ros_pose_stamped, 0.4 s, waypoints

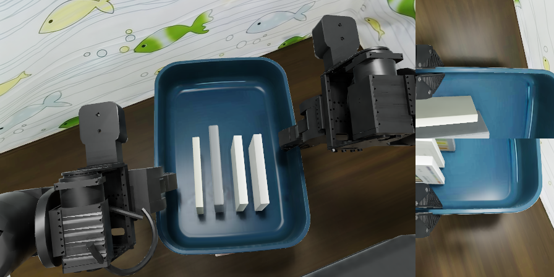R 298 -158 196, 18 11 -98, -30 -94 -16, 6. L 316 78 195, 24 -24 -94, -30 -94 16, 6. Camera 159 55 766, 33 -13 -94, -36 -93 0
right_pose: {position: {x: 0.2984, y: -0.1578, z: 0.1957}, orientation: {x: -0.982, y: 0.156, z: -0.082, w: 0.069}}
right_gripper: {position: 0.0058}
left_pose: {position: {x: 0.3156, y: 0.0780, z: 0.1953}, orientation: {x: 0.975, y: -0.140, z: 0.140, w: 0.101}}
left_gripper: {position: 0.0060}

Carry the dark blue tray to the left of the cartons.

right_pose: {position: {x: 0.3244, y: -0.0116, z: 0.1942}, orientation: {x: -0.994, y: 0.034, z: -0.071, w: 0.076}}
right_gripper: {position: 0.0000}
left_pose: {position: {x: 0.2848, y: 0.2217, z: 0.1948}, orientation: {x: 0.985, y: -0.019, z: 0.150, w: 0.080}}
left_gripper: {position: 0.0000}
